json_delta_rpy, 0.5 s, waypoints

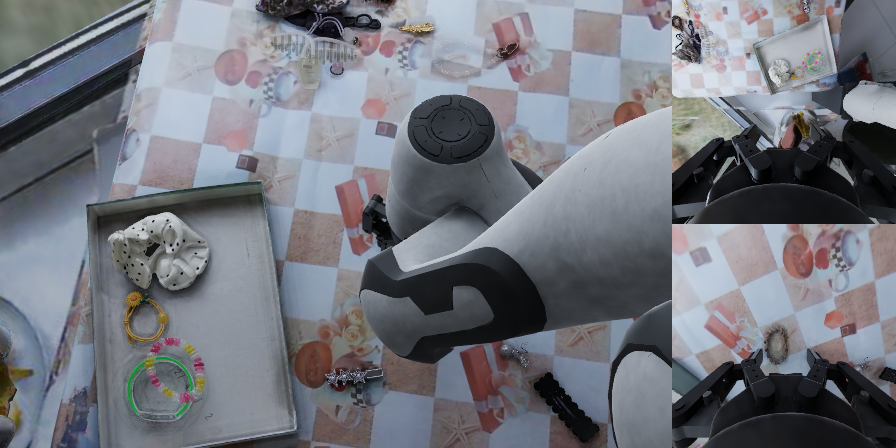R 393 -124 28, -1 -1 -100, -38 -93 2, 70. L 335 300 328, 3 1 -100, -100 4 -2, 85. Camera 86 -73 952, 34 5 -94, 14 -99 0

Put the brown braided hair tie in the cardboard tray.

{"right": {"position": {"x": 12.2, "y": 7.0, "z": -9.7}, "rotation": {"roll": 0.7, "pitch": -0.1, "yaw": 0.2}, "grip": 0.83}}
